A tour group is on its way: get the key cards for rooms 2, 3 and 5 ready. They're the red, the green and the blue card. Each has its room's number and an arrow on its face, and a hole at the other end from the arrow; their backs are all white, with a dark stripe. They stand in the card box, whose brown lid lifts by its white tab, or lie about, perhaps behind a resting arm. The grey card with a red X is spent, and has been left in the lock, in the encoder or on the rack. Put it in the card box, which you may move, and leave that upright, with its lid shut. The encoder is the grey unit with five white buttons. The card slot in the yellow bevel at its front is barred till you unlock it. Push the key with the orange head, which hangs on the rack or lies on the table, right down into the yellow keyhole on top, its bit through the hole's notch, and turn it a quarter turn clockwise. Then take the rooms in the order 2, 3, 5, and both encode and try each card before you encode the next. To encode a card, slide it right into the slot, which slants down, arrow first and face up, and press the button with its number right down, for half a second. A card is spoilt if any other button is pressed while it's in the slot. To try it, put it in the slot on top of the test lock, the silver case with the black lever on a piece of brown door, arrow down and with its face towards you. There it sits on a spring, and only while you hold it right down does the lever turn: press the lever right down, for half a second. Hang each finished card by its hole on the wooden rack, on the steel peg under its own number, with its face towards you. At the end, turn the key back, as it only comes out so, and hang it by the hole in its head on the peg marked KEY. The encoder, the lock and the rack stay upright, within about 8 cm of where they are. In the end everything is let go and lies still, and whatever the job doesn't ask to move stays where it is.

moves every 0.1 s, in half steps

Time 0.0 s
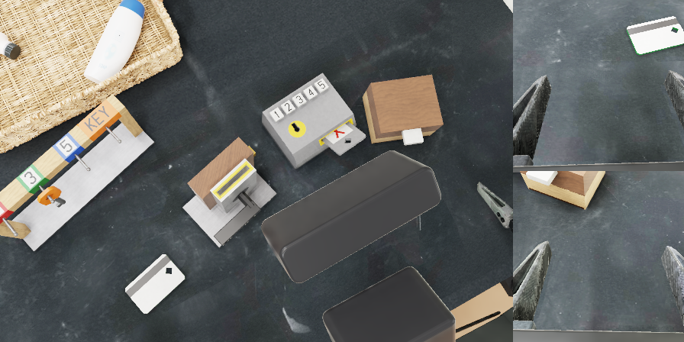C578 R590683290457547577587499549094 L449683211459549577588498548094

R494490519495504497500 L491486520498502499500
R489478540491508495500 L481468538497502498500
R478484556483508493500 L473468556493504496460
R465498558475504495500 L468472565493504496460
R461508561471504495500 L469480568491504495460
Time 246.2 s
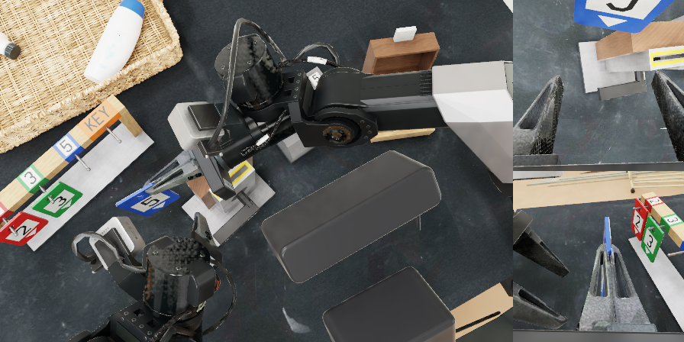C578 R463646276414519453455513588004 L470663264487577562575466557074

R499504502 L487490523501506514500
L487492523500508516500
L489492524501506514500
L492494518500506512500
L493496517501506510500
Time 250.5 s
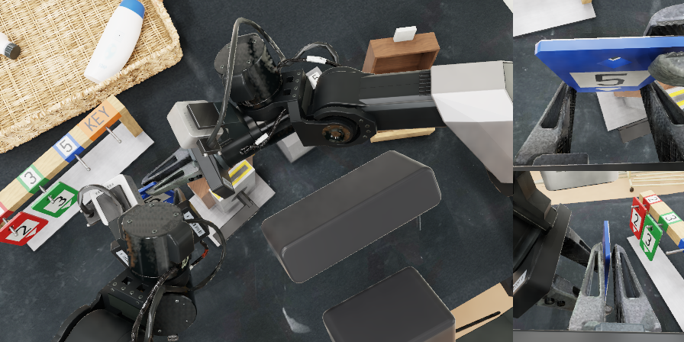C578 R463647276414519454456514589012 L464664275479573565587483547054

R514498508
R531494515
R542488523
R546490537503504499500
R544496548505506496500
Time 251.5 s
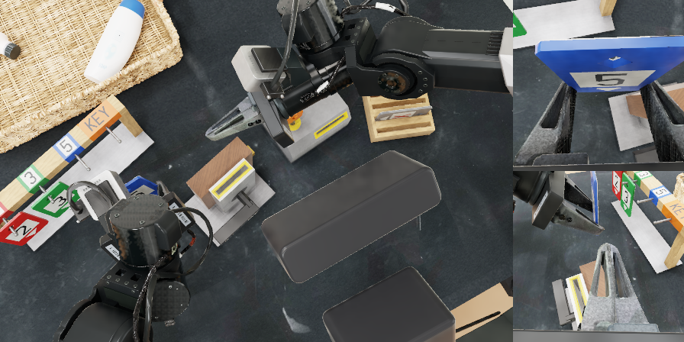C578 R483648294414530458461514591001 L456669277469571564583487555054

R554504555503506490500 L451558518498482512490
R535500536503506495500 L470540513498490508490
R533502535505506496500 L473544515498490508490
R544508541503506495500 L462548522499486511490
R553514553503510490500 L454560525498484512490
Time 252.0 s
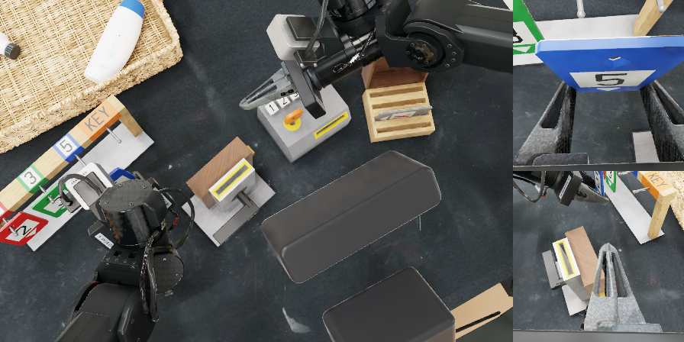C578 R493651305414536463466514593000 L445679282455567559576493565054

R536508534503506495500 L473548515498490508490
R537506532505506496500 L479538509498492508490
R548516541504508493500 L475534509498492508490
R557518550505510491500 L467536509501490507490
R558516548504512493500 L484528505498496503490
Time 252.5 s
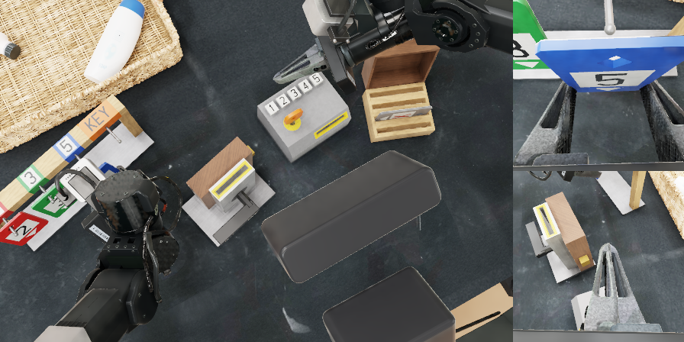C578 R504654315414541470473512595000 L438687285447564556571497571054

R558514548504512493500 L498518499
R559514547505510491500 L503504499
R560514545505512491500
R561512546504512493500
R562510544504512493500
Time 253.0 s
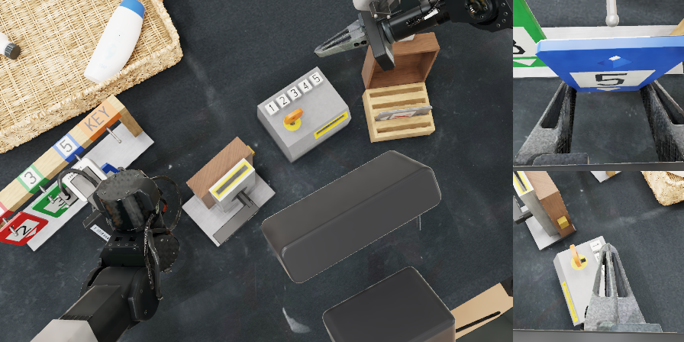C578 R518658326415548480482510598000 L438688285447564555571498571054

R561510546504514493500
R561510546504514493500
R562510544504514493500
R561514543504516493500
R560516545506518494500
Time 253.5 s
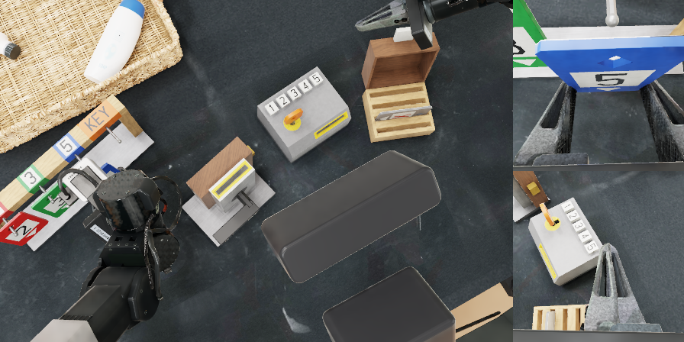C578 R533660337416553492494507600000 L438688285447564555571498571054

R561516543506516494500
R558522539507516495500
R551526535505514496500
R544526527504512497500
R537522523504510497500
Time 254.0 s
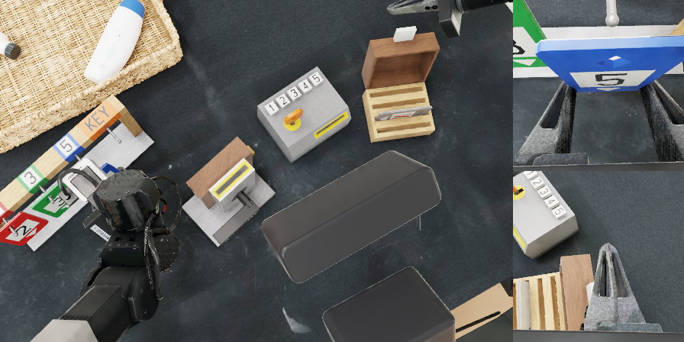C578 R545665346417556504506501600000 L438688285447564555571498571054

R524516514502506497500
R517514510501504498500
R518516508501504498500
R519516506
R515514506498504499500
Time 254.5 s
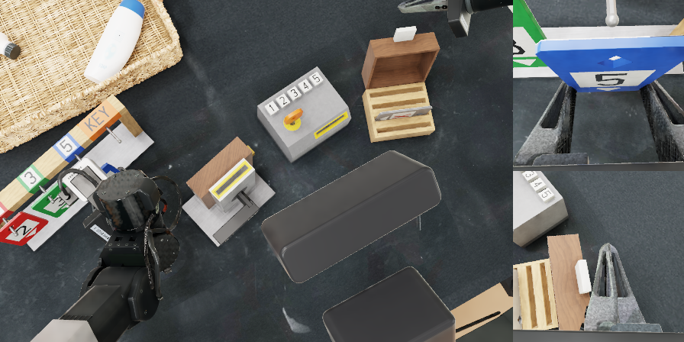C578 R549668348418557508509499600000 L438688285447564555571498571054

R513514505
R513514505499504497500
R513514505
R510510503
R508508502
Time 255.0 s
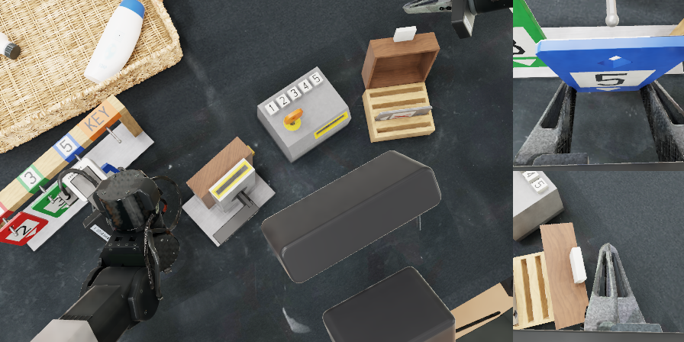C578 R552670349419558509511500599000 L438688285447564555571498571054

R503504502
hold
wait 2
L495498504498500503490
L492498507
L489500512
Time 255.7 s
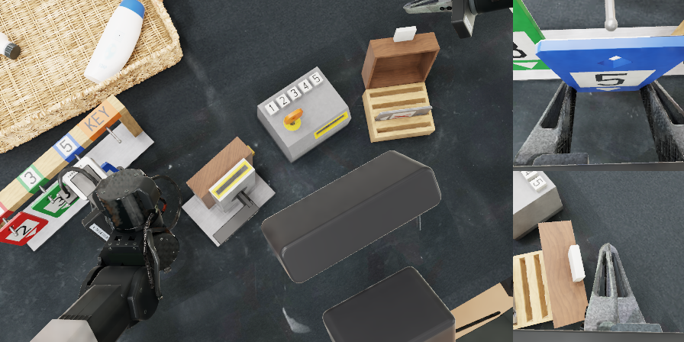C578 R552670349419558509511500599000 L438688286446564555571500570054

L485500515
L489502512
L490502510
L491502511
L489502512
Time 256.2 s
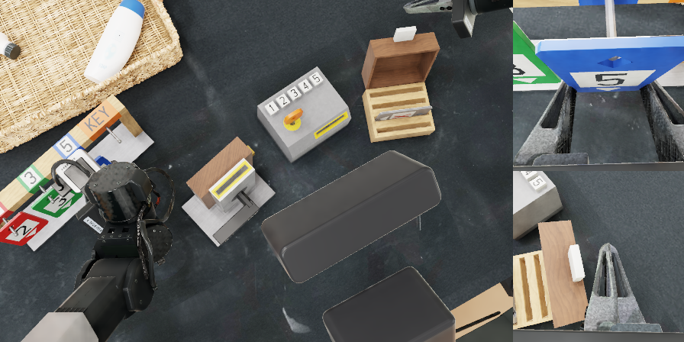C578 R552670349419558510511500599000 L435688288446564555571500570054

L489502512
L487504511
L491502509
L491504509
L491506511
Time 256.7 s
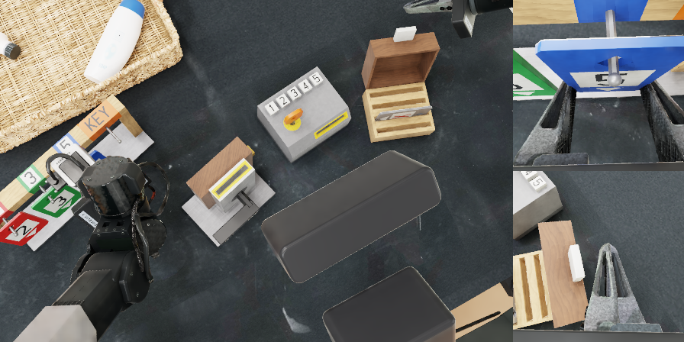C578 R552670349419558510511500599000 L433689290446564555571500570054

L492506509
L495504504
L496502503
hold
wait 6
L500498500499500502514
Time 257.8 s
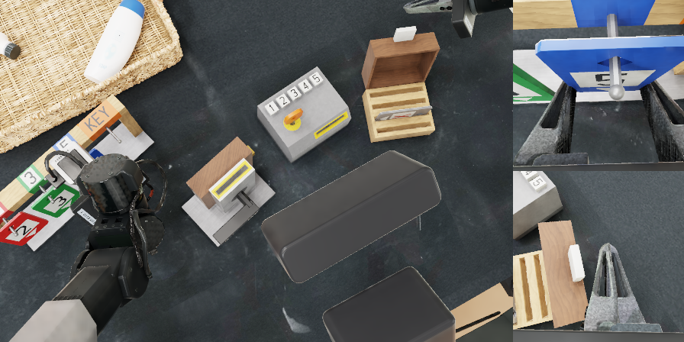C578 R552670349419558510511500599000 L433690291446564554571500570054

L500500500499500502507
L500500500500500500505
hold
hold
hold
R500526496 L505494496
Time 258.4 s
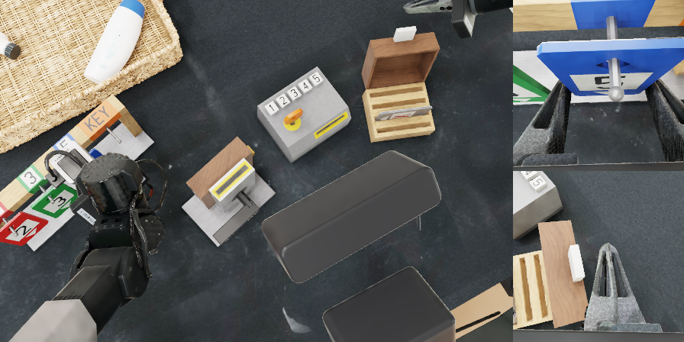C578 R552671349419558510511499599000 L432690291445564554571501571061

R499552493498502499500 L509490491
R500542484 L519478483
R499516481 L528468474
R503486463 L523460467499502497500
R507468442 L515458465498504495500
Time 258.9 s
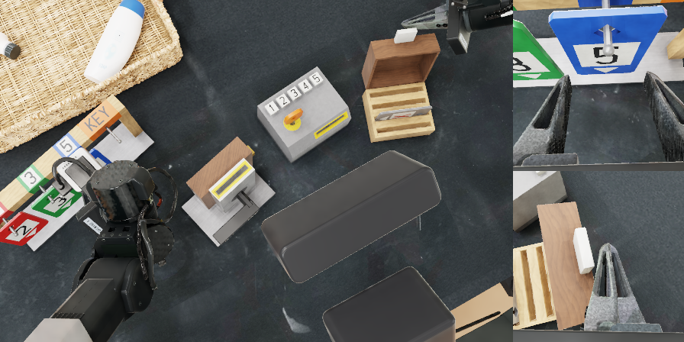C578 R553677345419558510513501599000 L437685286446566553572502570061

R506464444 L507464472
R506472444503500502500 L490468460495506493500
R506480439 L477472443488508489500
R506484439 L465466439490506490500
R505488450 L459466443495508488500
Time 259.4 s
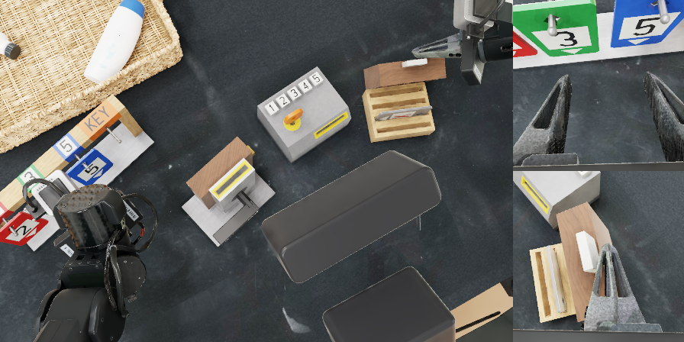C578 R555673331419558510513501599000 L434681275457575550577501564061

R505496459 L454472442496510486500
R503500465498500499500 L453474441497508489500
R503502463 L461484444499508493500
R501502457 L464494446501508494500
R503508454 L478498462
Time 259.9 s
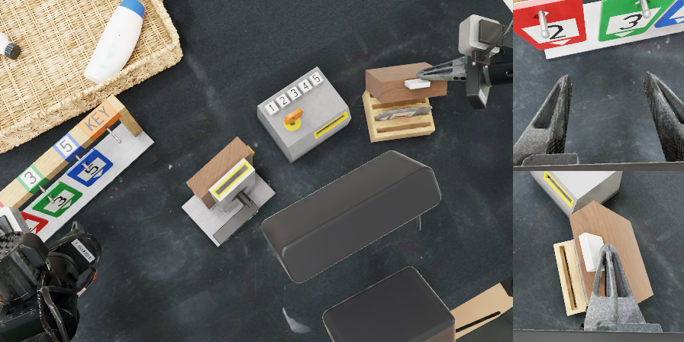C578 R556674323419558510513501599000 L424678263468579552582495557061

R504514452499498502500 L489496482
R505516455 L500496496
R504518456
R505520459
R504526461
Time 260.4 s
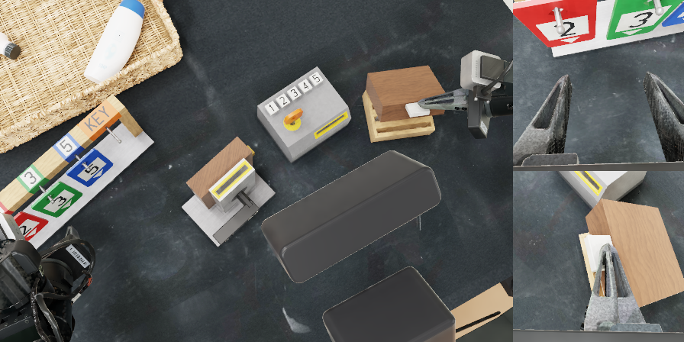C578 R558678313419558509513502599000 L424678262468579552582495557061

R504528463498500499500
R503528465
R502518476
R501518482
R502518485497498501500
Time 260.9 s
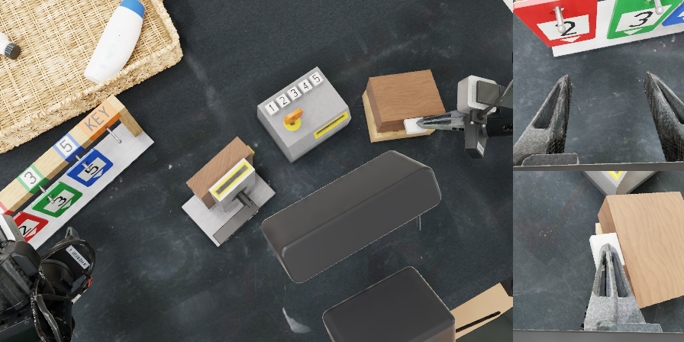C578 R558684308419558509513502599000 L424678261468579553582495557061

R502520485
R501520487
R500514491
R499512493
R499514497503500499500
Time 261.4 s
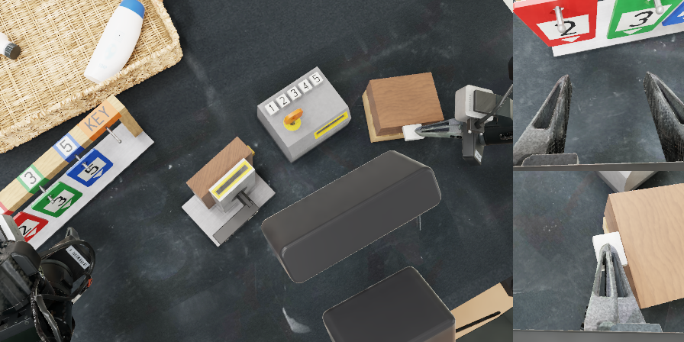C578 R559687306419558508512502599000 L424678261468579553582495557061

R499518497
R500518496503500499500
R500512496
R498506495
R499504497
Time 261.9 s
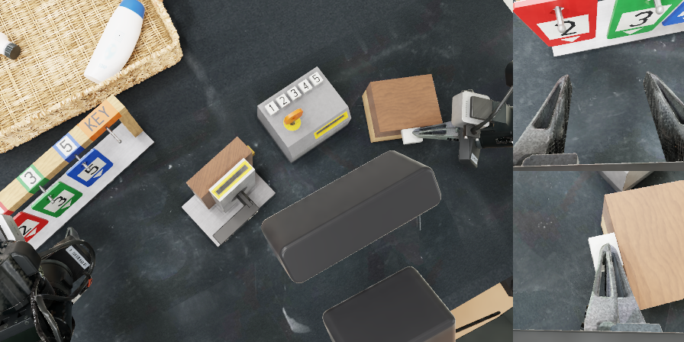C578 R558689306419558510512499599000 L424678261468579552582495557061

R499504497
R499504497
R499504497
R501502498
R502502497
R502502497
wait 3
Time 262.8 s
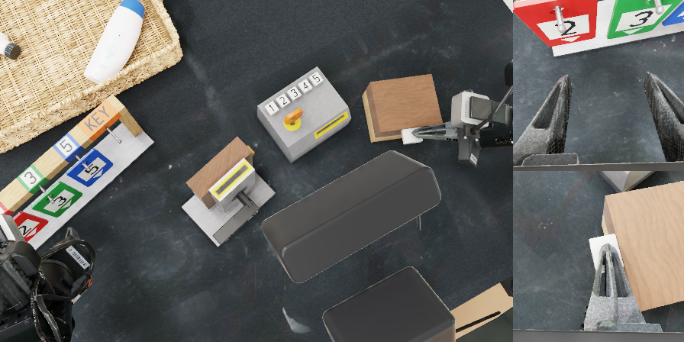C578 R558689306419558510512500599000 L424678261468579552582495557061

hold
hold
hold
R502490488
R506478476
R506470469
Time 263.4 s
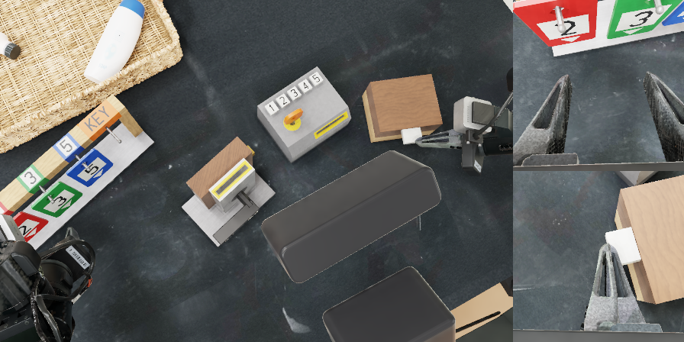C578 R559689301420559507513505599000 L424678261468579552582495557061

R501464469510500503500
R486462492507504499500
R473464515502510497500
R452450533497514494500
R439438539493520492500
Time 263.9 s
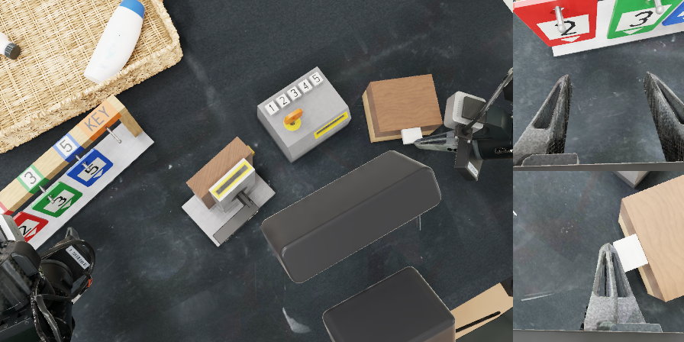C578 R556684301428568513527511596000 L424678261468579552582495557061

R429434536494520494540
R428442531491522495540
R423460523491522492540
R419472521491522491520
R414480514492522489507
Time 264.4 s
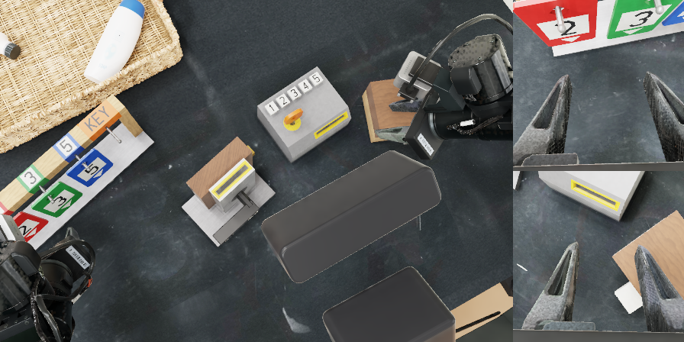C578 R542676308443579523552514584049 L424678261468579552582495557061

R409484511493524487500
R431488505497512494500
R432488503500512496500
R428482506503524490500
R428478501502516497500
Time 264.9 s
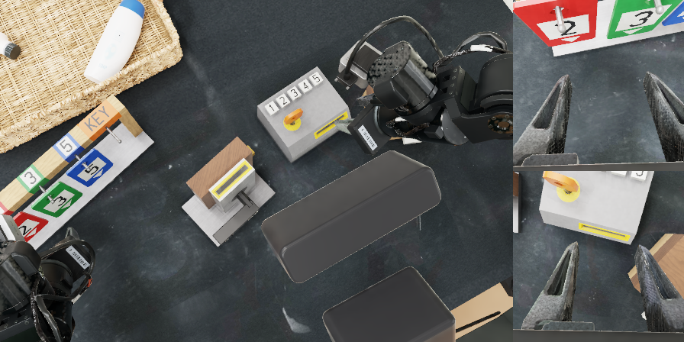C578 R528674309458585531569507572050 L424678261468579552582495557061

R433492497501514498500
R439496503502520497500
R437496502504516497500
R450500499503510499500
R460504498502508501500
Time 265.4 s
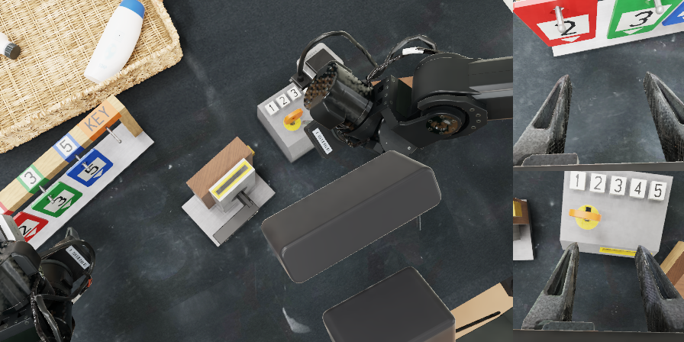C578 R518675309469587538578500563050 L424678261468579552582495557061

R468506500501508503500
R472504501500506504500
R476504502501506503500
R476502502502506505500
R476502502502506505500
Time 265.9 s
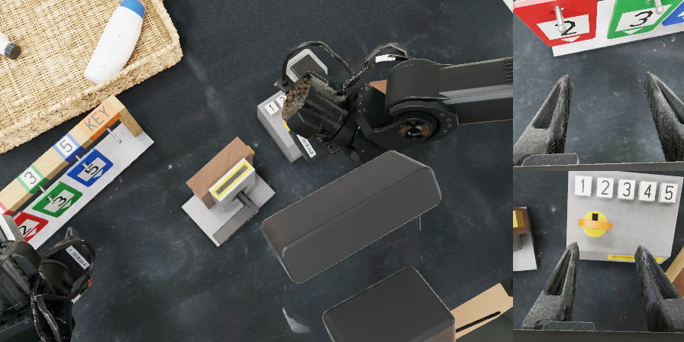C578 R515678309473587540580498559050 L424678261468579552582495557061

R477500501502506505500
R478498502502506505500
R483494502499504506500
R486492504499502506500
R488488505501502507500
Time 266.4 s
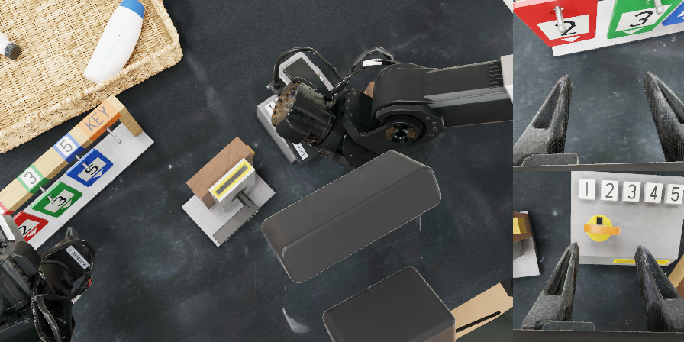C578 R513679308475587541582496558050 L424678261468579552582495557061

R488488505501502507500
R488488505500502509500
R488488505500502509500
R492492502
R495494502
